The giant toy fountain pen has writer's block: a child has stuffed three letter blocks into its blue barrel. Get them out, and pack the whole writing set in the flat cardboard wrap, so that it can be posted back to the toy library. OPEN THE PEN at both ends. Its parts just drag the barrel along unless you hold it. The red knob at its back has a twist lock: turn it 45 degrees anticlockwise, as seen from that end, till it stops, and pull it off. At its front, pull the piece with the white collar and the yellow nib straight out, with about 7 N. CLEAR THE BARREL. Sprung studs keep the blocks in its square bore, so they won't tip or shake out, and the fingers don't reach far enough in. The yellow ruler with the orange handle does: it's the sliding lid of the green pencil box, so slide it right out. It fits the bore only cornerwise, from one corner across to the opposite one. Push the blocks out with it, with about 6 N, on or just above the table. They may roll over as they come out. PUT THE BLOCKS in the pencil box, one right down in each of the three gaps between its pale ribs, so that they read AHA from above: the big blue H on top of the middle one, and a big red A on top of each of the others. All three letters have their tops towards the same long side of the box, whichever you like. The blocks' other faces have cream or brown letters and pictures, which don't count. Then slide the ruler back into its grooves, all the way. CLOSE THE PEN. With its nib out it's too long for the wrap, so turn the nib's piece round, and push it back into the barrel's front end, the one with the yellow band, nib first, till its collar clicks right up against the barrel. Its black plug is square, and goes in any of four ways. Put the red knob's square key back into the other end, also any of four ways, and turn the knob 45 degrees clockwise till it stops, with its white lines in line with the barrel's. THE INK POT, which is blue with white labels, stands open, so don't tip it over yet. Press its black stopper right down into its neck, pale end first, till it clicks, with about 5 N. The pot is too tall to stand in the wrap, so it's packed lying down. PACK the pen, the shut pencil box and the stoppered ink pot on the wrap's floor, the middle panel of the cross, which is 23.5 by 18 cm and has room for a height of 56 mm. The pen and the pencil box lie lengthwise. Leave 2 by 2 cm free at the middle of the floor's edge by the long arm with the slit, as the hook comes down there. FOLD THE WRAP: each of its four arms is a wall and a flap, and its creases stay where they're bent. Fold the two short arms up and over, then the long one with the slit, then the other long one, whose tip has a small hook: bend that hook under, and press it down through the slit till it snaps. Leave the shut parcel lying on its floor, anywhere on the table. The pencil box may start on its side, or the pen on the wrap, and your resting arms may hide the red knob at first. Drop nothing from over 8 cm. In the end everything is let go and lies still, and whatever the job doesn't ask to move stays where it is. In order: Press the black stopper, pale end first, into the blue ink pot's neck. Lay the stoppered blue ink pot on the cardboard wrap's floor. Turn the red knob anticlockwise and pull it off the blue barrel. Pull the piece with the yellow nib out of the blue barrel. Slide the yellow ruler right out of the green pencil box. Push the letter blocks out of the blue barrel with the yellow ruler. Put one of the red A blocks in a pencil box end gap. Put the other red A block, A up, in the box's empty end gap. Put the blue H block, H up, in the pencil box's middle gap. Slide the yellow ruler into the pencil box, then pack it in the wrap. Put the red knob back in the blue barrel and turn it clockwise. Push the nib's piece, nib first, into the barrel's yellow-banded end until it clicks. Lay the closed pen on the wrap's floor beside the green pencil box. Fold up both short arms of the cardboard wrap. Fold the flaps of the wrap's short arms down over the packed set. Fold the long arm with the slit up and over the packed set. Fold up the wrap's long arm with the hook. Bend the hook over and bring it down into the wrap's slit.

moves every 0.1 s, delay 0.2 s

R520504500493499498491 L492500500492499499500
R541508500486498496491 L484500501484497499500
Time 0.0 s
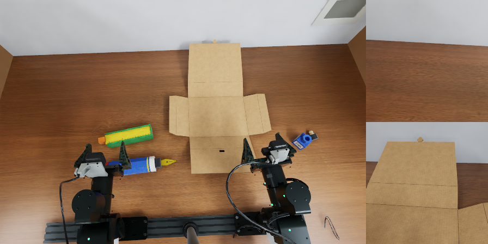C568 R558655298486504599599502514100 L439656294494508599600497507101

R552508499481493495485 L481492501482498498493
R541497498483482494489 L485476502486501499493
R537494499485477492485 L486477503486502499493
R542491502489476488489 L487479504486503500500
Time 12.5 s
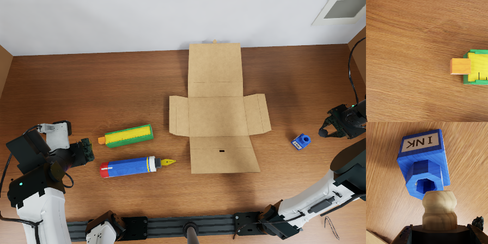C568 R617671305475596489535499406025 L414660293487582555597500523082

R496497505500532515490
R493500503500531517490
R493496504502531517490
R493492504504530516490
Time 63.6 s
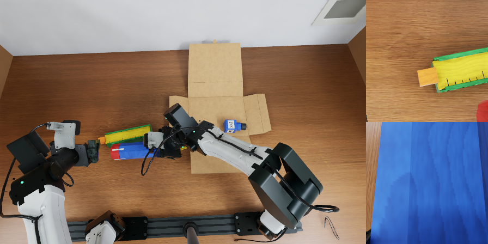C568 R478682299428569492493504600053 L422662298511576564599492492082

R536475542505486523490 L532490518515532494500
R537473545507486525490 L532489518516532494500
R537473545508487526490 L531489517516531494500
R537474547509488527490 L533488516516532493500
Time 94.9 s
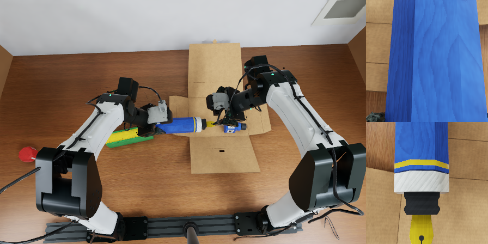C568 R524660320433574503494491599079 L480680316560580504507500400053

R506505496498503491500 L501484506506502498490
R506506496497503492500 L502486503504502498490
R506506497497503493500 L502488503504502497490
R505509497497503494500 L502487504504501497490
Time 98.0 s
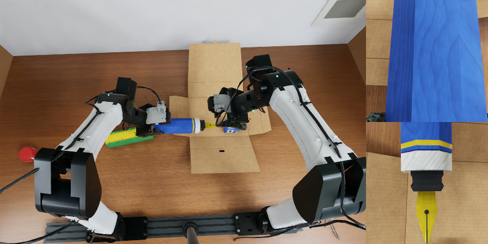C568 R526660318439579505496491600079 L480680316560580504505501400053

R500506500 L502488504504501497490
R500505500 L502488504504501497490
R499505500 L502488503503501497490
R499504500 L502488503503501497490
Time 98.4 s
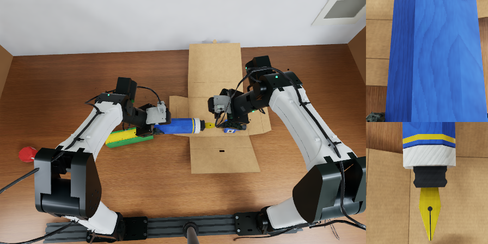C568 R527661318440580505497492600079 L480680316560580504505501400053

R499504500 L502488503503500497490
R499504500 L502488503503500497490
R499504500 L502488503503500498490
R499504500 L502488503503500498490
R499504500 L502488503503500497490
R499503500 L502488503503500498490
L502488503503500498490
L503484503504500497490
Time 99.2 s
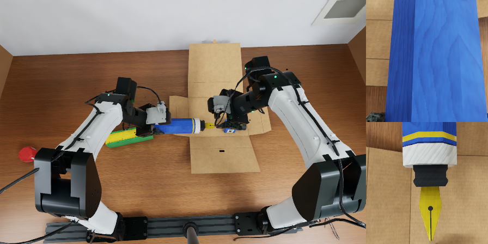C568 R527662318441581504497494600079 L480680316560580504505502400053

L503481504504501496490
L503481504504501496490
L504481505505500496490
L503481506506500496490
L503482505505500497490
L502485505504500497490
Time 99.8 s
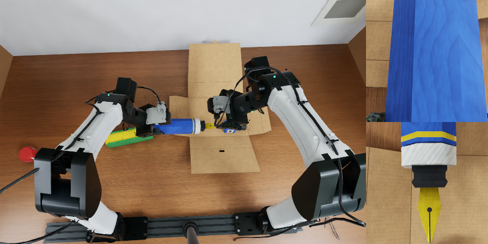C568 R526662318441581503497494600079 L480680315560580504505501400053

L501489504503500498490
L501490504503500498490
L501489504503500498490
L501489504503500498490
L501489504503500498490
L502489504503500498490
L501489504503500498490
L501490504503500498490
L501490504503500498490
L501490504503500498490
L501490504503500498490
L501490504503500498490
L501490504503500498490
L501490504503500499490
L501492504
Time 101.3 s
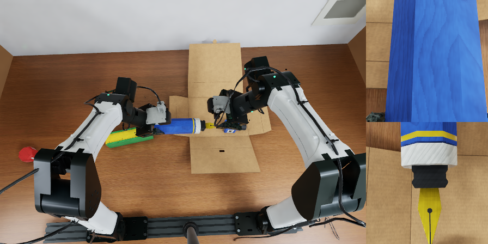C568 R526662318441581503497494600079 L480679315561579504505502400053

L501494503
L501495503
L501495503
L501495503
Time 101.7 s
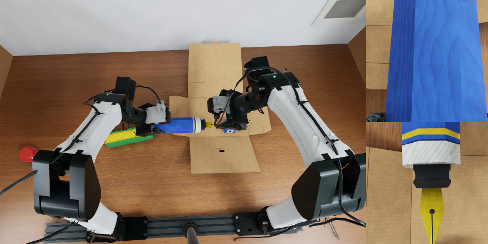C568 R526662318441581503497494600079 L480678316561579505505503400053

L501495503
L500495502
L501495502
L501496502
L500497502
L500497502
L501497502
L501497502
L500497502
L500497501
L500497501
L500497501
L500497501
L501497501
R492511498499499501500 L501497501
R484524495 L500498501
R483528493497499500500
R484536487494500499500
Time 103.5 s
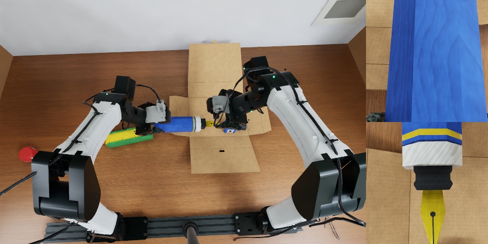C568 R524663319440580506496490599079 L480677316561579506505504400053

R485537491495501499500
R489532490495501498500
R491530489494501498500
R492526492496502499500
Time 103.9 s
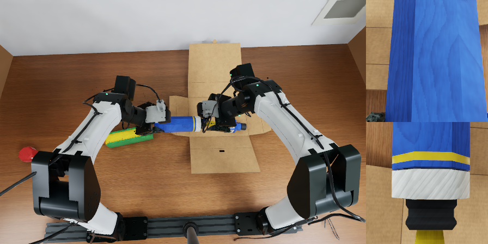C568 R517672318440580503494492600079 L480677316561579506505504400053

R495522492496501499500
R497521490496501498500
R497520492497501499500
R498518492497501499500
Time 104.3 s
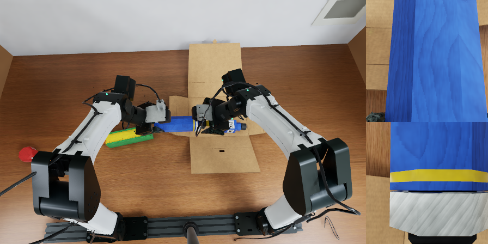C568 R514676318440580503495493600079 L480677316561579506505504400053

R499518491496501499500
R498517492496501499500
R498517492497501499500
R500511494
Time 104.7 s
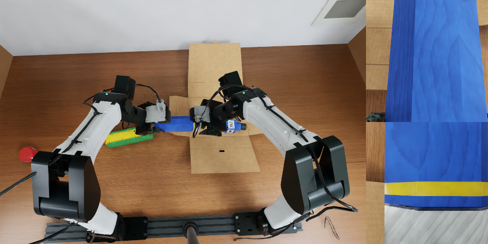C568 R513679318440580503495492600079 L480677316561579506505504400053

R502505496498501500500
R502504497
R502504497
R502504497
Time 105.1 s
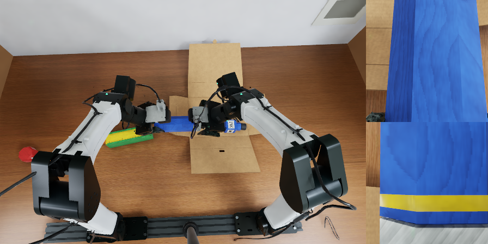C568 R512680318440580503496493600079 L480677316561579506505504400053

R502504497
R502504497
R502504497
R502504497
R502504497
R502503497
R501502498
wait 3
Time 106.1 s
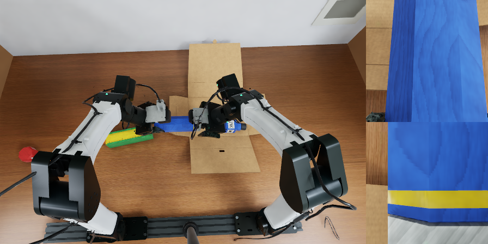C568 R512681317440580502496494600079 L480677316561579506505504400053

R499500500500499500460
R500499500500499500460
R500499500500499500460
R500499499500499500460 L500500502
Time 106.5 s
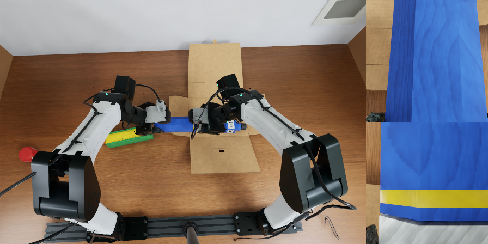C568 R512681317440580503496493600053 L480677316561579505504503400053

R499499499500499500460
R499499499500499500460
R505502499499501498490 L496502502500498502490
R510505500499502496490 L492504502500497503490
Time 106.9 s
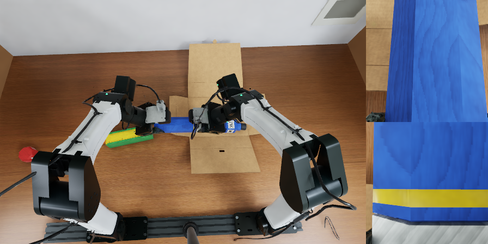C568 R512681317440580503496494600053 L480677316561579505504503400053

R514508500498503494490 L488505502499497505490
R519511500498504492490 L484507502499496507490
R523513500498504490490 L481508503499495508490
R526514501498505489490 L478509503499495509490
R528515501498506488490 L476510503499494510490
R531517501497506487490 L474510503499494511490
R528514501498505489490 L477509503499495510490
R519509500499502493490 L484506502499497507490
R507500502502498500490 L495504498499500503490
R504495502502497503490 L500502496499502500490
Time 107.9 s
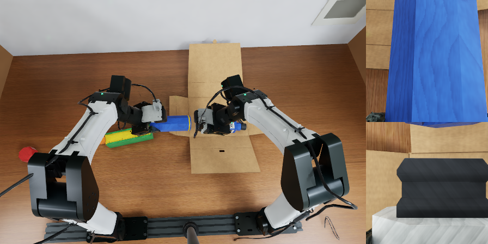C568 R519684317448585503501497600053 L475677317557581508508505400053

R506494502503496505490 L501502495499502499490
R506492501503495507490 L501500495499503498490
R506492500502495507490 L501499494499503497490
R504491499502495508490 L501499494499504497490
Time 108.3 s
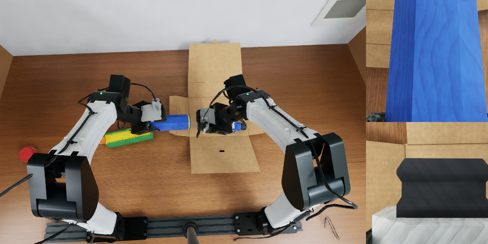C568 R521684318446584503500496600053 L476677318559580508508505400053

R501492499502495506490 L501500495499503498490
R500493499502496504490 L501502495499503499490
R499494498501497503490 L500503495
R499495499501498503490 L499504495
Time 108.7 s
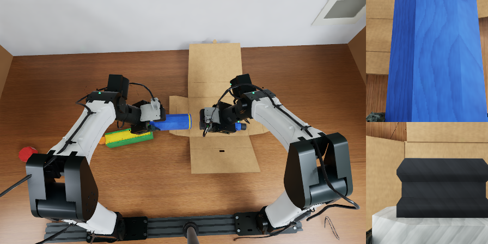C568 R522683318442581503498495600053 L476675318562578508506505400053

R500495499501498502490 L498504496
R500495499 L498505496
R500495500 L498505496
R500495500 L499505495
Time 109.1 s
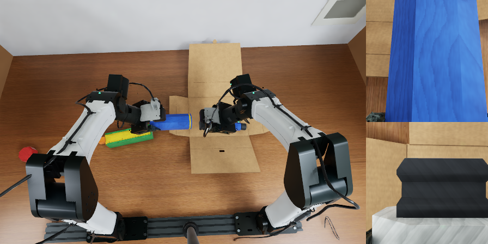C568 R522683318441581502497495600053 L476675318562578508506506400053

R500495500 L499505495
R500495500 L499505495
R500495500 L499505495
R500495501 L499505495
R500496502 L499505496
R500496502 L499505498
R500496502 L499504498
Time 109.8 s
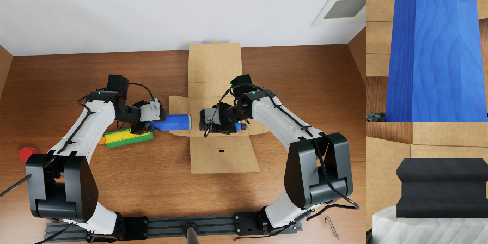C568 R522683317441581501496495600053 L476675317562578507505505400053

R500497502 L499504498
R499497502 L499504498
R499497502 L499504498
R499497502 L499504499
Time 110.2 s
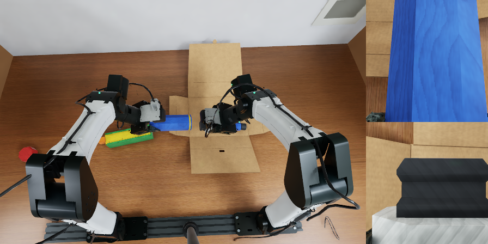C568 R522683317440580501496495600053 L476675317562578507505505400053

R499497502 L499504499
R499497502 L499504499
R499497502 L499504499
R500497502 L499504499
R511485505503500501490 L496484502502500503490
R523473508505500501490 L493463505505499506490
R542478500504508499490 L496448501506499505490
R554485490503514497490 L501441495507500504490
R561494478501517496490 L503461485504491501490
R564502474499517496490 L503483482502482499490
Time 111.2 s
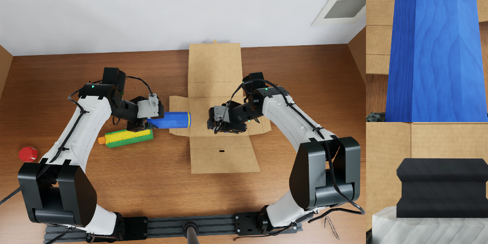C568 R534678317441580507505495600053 L475661315560580508505507400053

R564505474498516495490 L504498473497474498490
R564504475498516495490 L504506468492470496490
R563503475499515494490 L504508467492467495490
R563503474499515494490 L502509467492464494490
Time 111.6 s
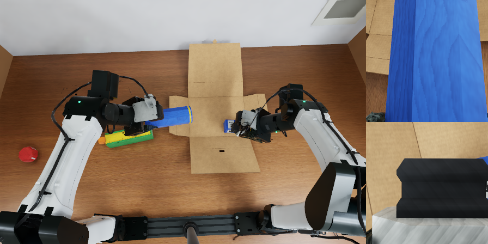C568 R556677310444581517527498596053 L477654309559576526522515404053

R565503477499515494490 L501511466492463494490
R568503480498514494490 L498512468492462494490
R567504479498514493490 L496513470492461494490
R568503480498513493490 L494514473493459494490
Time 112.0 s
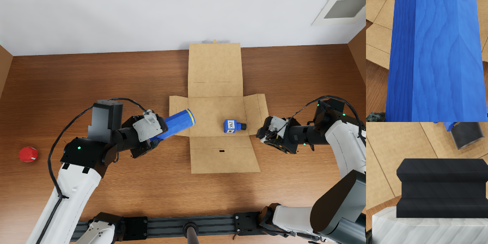C568 R578677302451583527548499588053 L480652297555572543550513414053

R568504480497514493490 L491515476494458495490
R568505479496515494490 L488517479494456495490
R553521479496512495490 L485519484496454496490
R538536480495508497490 L482521488497453496490
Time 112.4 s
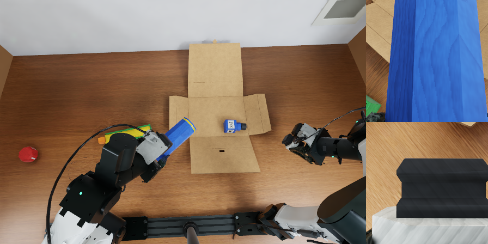C568 R600678296461585535565498576053 L483652285546570554572506431053

R519544486495502499490 L480528493500457497490
R503547486494500501490 L480533495502461498490
R496538489495498501490 L481547501504470499490
R495529490495499501490 L484558507506477499490
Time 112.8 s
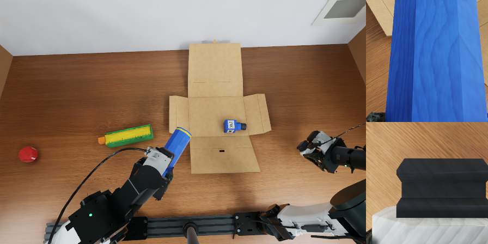C568 R610688293466586538571497571053 L484659276532572561589499453053

R496524491496499501490 L481567510505482503490
R496523492496499501490 L479571508503486507490
R496514493496499501490 L481562505502490508490
R496506494498500500490 L481553502502493508490
